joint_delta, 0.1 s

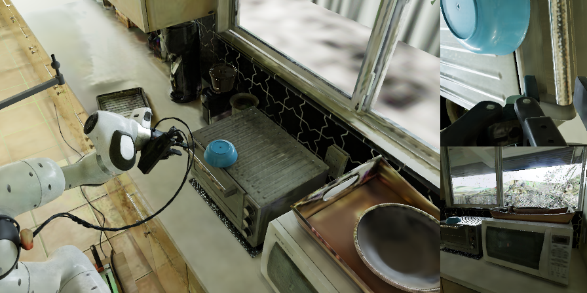R joints 14 -38 26 -150 -28 155 -25, 416 295 300, 75 5 -66, -67 8 -74, 32. Camera 111 -570 1173, 34 64 -69, 89 -46 0

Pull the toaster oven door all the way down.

R485509504501463537474501
